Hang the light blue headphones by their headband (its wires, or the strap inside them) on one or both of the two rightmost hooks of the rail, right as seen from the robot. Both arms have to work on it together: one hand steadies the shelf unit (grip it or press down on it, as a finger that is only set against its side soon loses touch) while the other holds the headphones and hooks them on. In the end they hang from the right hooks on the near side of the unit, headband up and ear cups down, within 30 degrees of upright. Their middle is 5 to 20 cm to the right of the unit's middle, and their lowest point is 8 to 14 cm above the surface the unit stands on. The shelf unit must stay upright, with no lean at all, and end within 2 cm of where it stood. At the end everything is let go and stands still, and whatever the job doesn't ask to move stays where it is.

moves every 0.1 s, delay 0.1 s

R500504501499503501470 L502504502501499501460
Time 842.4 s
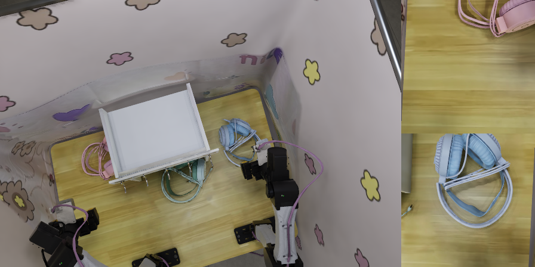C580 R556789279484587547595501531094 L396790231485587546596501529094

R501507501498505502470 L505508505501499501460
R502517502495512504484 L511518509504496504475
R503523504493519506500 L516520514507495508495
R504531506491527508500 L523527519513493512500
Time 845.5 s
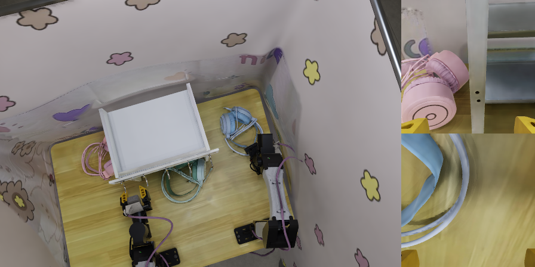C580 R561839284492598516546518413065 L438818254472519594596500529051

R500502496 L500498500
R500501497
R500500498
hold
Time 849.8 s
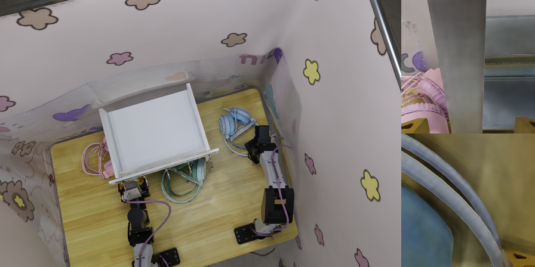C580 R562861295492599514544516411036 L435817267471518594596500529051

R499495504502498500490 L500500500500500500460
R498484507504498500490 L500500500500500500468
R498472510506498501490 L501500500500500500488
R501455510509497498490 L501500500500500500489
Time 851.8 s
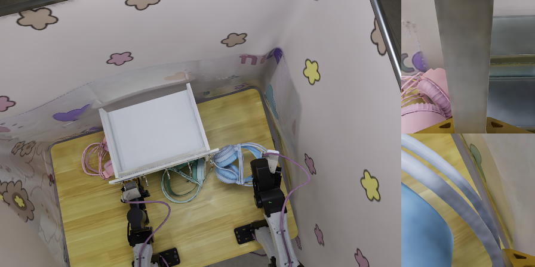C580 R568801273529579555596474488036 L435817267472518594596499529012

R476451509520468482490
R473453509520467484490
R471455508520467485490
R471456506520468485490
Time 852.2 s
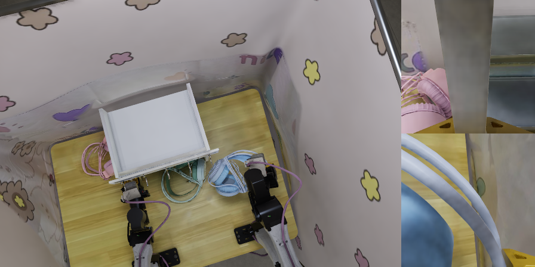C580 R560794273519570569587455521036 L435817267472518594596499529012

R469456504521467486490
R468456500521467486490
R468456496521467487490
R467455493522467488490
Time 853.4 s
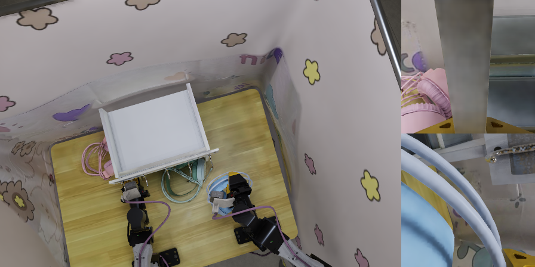C580 R524781262463540584499410543036 L435817267472518594596499529012

R453459493529508512490
R469463497523514516490
R486466499517516519490
R505466502512514518490
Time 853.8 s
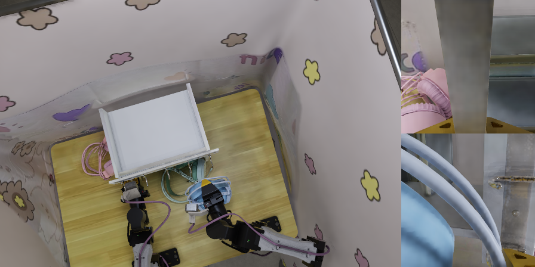C580 R505783258463526589492403524035 L435817267472518594596499529012

R514465503509512516490
R514470502506509513490
R512475501504506511490
R510476500504505511490
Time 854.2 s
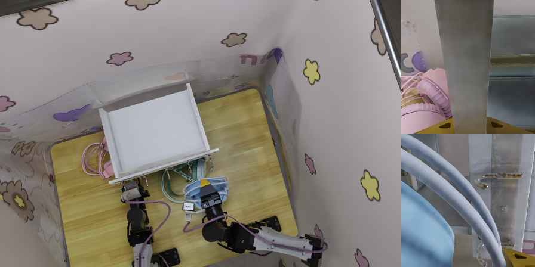C580 R507781259468520593497402520035 L435817267472518594596499529012

R509477500503504511490
R508477500503504511490
R508477500503503511490
R508477499503503511490
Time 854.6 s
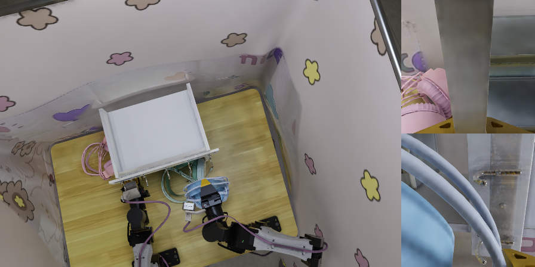C580 R507781259469520593497402520035 L435817267472518594596499529012

R508477499503503511490
R508477499503503511490
R508477499503503511490
R508477500503503511490
R507477500503503511490
R506479500502502510490
R505482500502502509490
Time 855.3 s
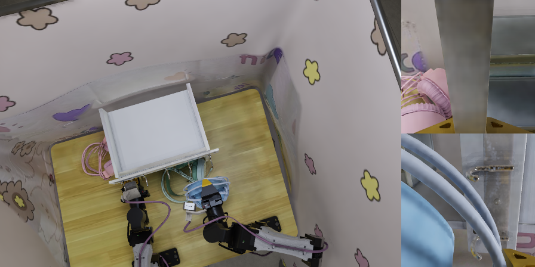C580 R508779259470518594499402519035 L435817267472518594596499529012

R504483500502501508490
R504483499502501508490
R504483499502501508490
R504484499502501508490
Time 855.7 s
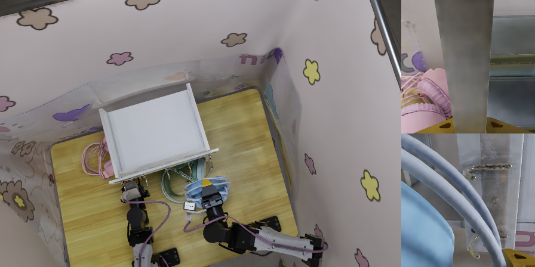C580 R508779259470518594500402518035 L435817267472518594596499529012

R504484500501501508490
R504484500501501508490
R504485500501501508490
R504484500501501508490
R504484500501501508490
R504485500501501508490
R504484500501501508490
R504484500501501508490
R504484500501501508490
R504483501502501509490
R504481502503501510490
R504480506504502512490
R503481510505502511490
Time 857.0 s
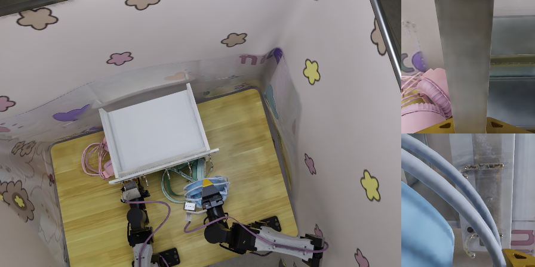C580 R508776259470515594504402517035 L435817267472518594596499529012

R500485515505502509490
R497490518505501507490
R492492520504499505490
R488494520503497504490
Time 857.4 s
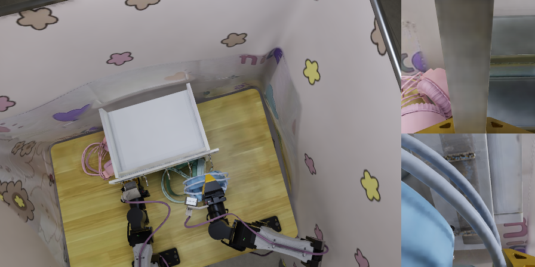C580 R510773265474509596511401513035 L435817267472518594596499529012

R486495520503496503490
R487494519503496503490
R487496516503495504490
R488498513504495504490
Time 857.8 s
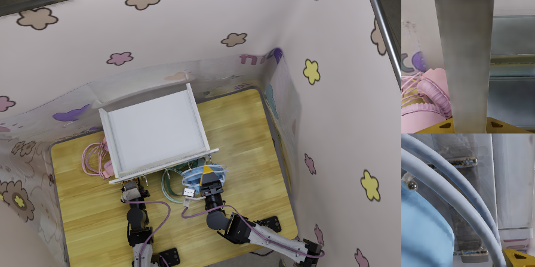C580 R508775272475509596509401512035 L435817267472518594596499529012

R489503508503495503490
R490508505503496501490
R491512503502496500490
R492513502501497499490
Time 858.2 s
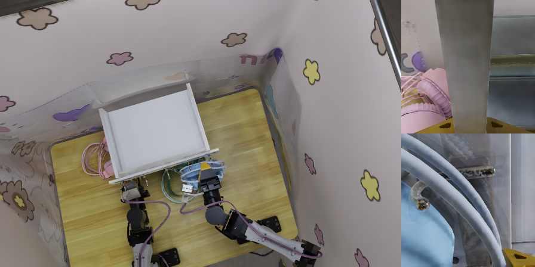C580 R506778274474509596508401511035 L435817267472518594596499529012

R494509502501497500490
R495509502
R496507502
R496507501
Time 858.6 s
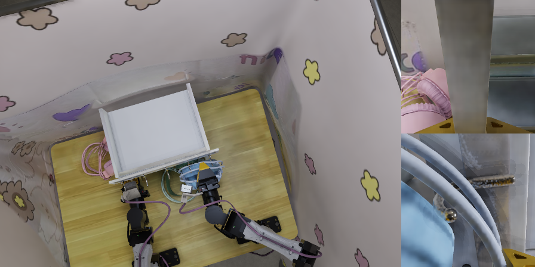C580 R505779274472507596510401511035 L435817267472518594596499529012

R496506501
R497506501
R497506501
R497506501
R497506501
R497506501
R497505501
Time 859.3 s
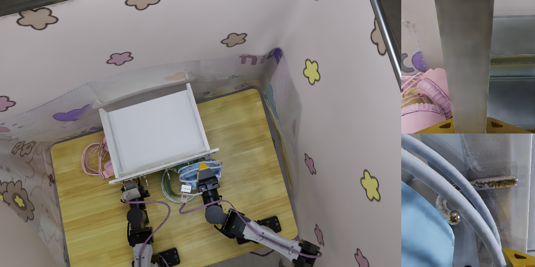C580 R505780274472507596510401510035 L435817267472518594596499529012

R498505501
R499503501
R499502500
hold
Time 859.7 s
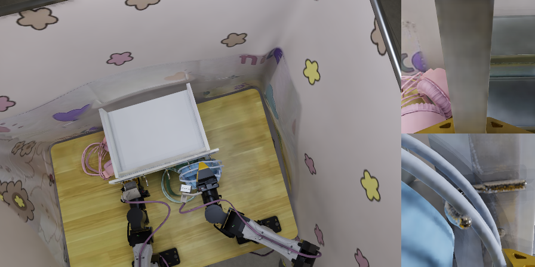C580 R504781274471508595508401510035 L435817267472518594596499529012

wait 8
R500502500499500499540
R500503500499500499540 L500500500
R500503500499500499539
R500503500499500499508
R500504500 L500500500500500500539
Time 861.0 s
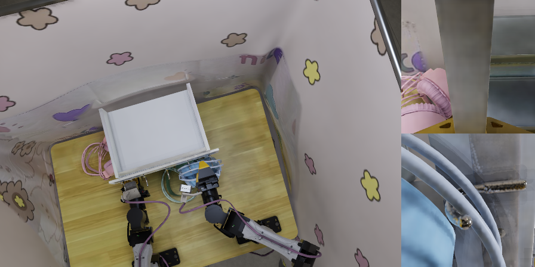C580 R504781274471508595508401510080 L435817267472518594596499529012

R500504500 L500500500500500500539
R501504497 L500500500500500500528
R502504494
R505504484 L502499496
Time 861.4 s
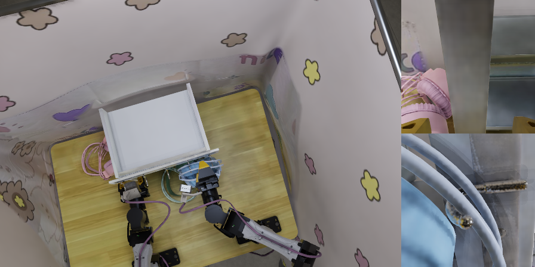C580 R504781274471508595508401510080 L435817267472518594596499529050

R508503476 L503498492
R512500468 L506497481
R516499467 L509496471
R517500468499504499500 L512501463
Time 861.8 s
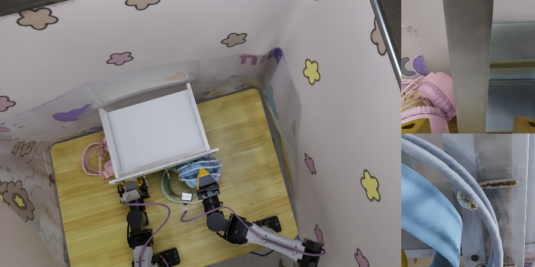C580 R505780265467507594508401510080 L436812264472514595596499529050

R518501470499505498500 L512510461495499499500
R517502478499505498500 L511520469492499499500
R515503485499505498500 L507525476490499498500
R513503493499505498500 L502529486490498498500
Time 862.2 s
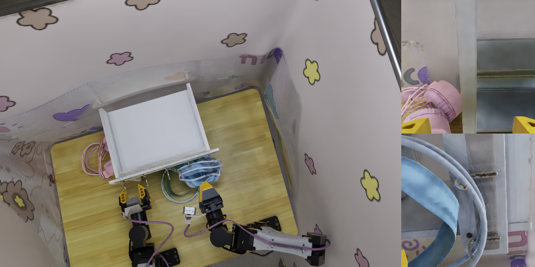C580 R507778256468506594509401509080 L439806254473509596596498527050

R509503497499504498500 L501528491491498498500
R507503499499503499500 L501526495492499498500
R506502499 L501522495494499499500
R505501499 L501519496495499499500
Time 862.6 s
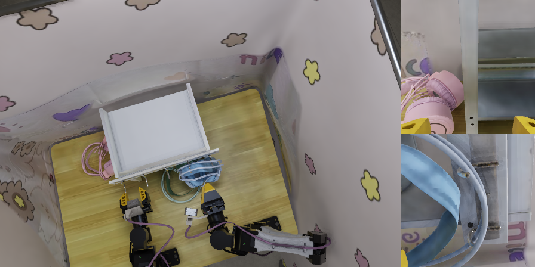C580 R509779255470507595508401509080 L439809253473513595596499528050

R504501499 L501518496495499499500
R504501499 L501517496495499499500
R504501498 L501516496496499499500
R504501498 L501516496496499499500
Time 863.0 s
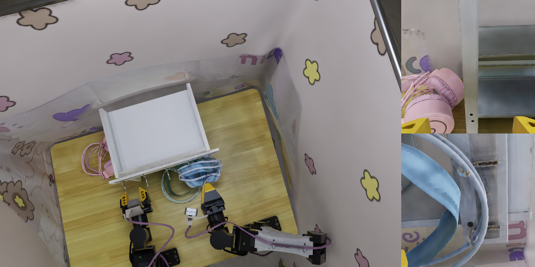C580 R509779255470507595508401509080 L439810253473514595596499528050

R504501498 L501515496496499499500
R504501499 L501515496496499499500
R504501499 L501515497496499499500
R503500499 L501515497496499499500
R503500499 L501515497497499499500
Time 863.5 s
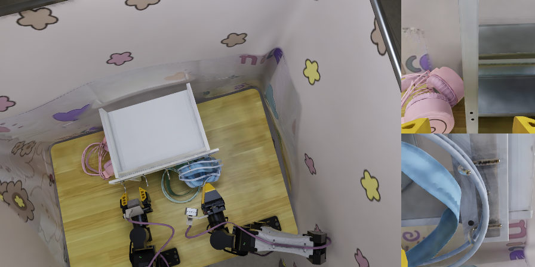C580 R509779255470507595508401510080 L439810253473515595596499528050

R503500499 L501514496497499499500
R502500499 L501514496497499499500
R503500499 L501514496497499499500
R503500499 L501515497496499499500
R503500499 L501515497496499499500
R502500499 L500513497497499499500
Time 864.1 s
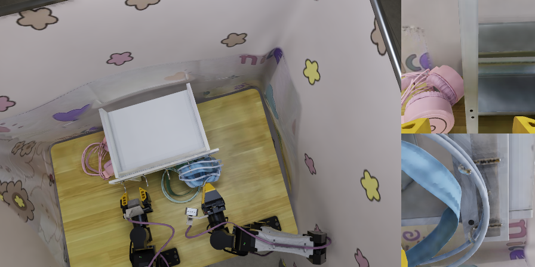C580 R509779255471507595508401510080 L439811252472516595596499528050

R502500499 L500511497
L500511497
L500510498
L500509498
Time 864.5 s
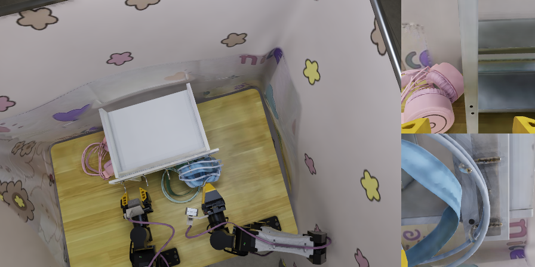C580 R509780255471507595508401510080 L439812252472516595596500528050

L500509498
L500508498
L500508498
L500508498
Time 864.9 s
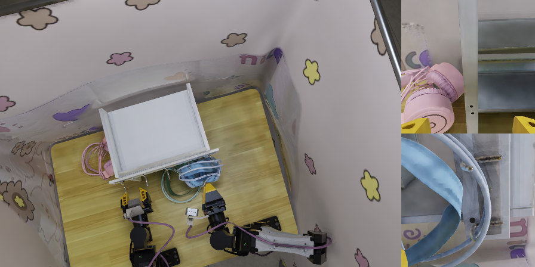C580 R510780255471507595507401510080 L439812252472516595596500528050

L500508498
L500508498
L500507498
L500507497
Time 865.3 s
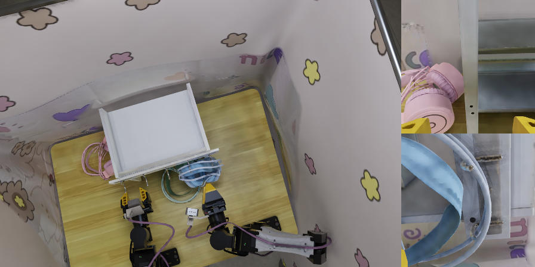C580 R510780255471508595507401510080 L439812252472516595596500528050

L500507497
L500508498
L500509498
L500509498
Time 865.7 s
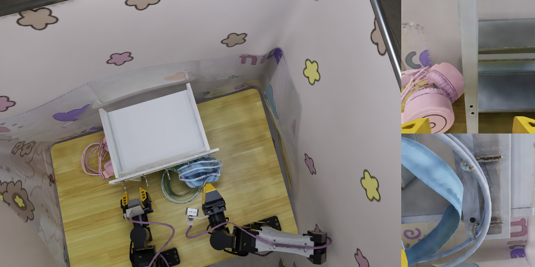C580 R510780255471508595507401510080 L439812252472516595596500528050

L500508498
L500508498
L500508498
L500507498
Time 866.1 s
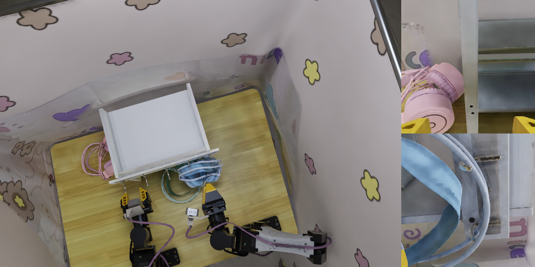C580 R510779255471507595508401510080 L439812252472516595596500528050

L500508498
L500508498
L500508498
done
